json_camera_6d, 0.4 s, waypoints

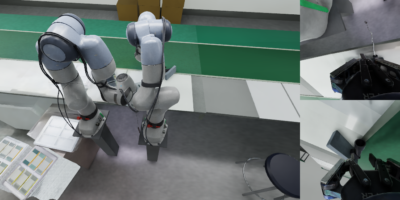R 128 -307 1280, 70 47 54, -21 -59 78, 47. L -72 23 1085, 25 44 86, -90 -23 38, 0. Camera 941, 0 -57 -82
{"right": {"position": [0.128, -0.307, 1.280], "rotation": [-0.687, 0.658, 0.308, -0.211, -0.586, 0.782], "gripper": 0.047}, "left": {"position": [-0.072, 0.023, 1.085], "rotation": [-0.362, 0.868, -0.340, -0.898, -0.227, 0.376], "gripper": 0.000}}

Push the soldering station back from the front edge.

{"right": {"position": [0.154, -0.288, 1.299], "rotation": [-0.689, 0.656, 0.307, -0.213, -0.588, 0.780], "gripper": 0.047}, "left": {"position": [-0.069, -0.002, 1.102], "rotation": [-0.366, 0.867, -0.338, -0.897, -0.231, 0.377], "gripper": 0.000}}
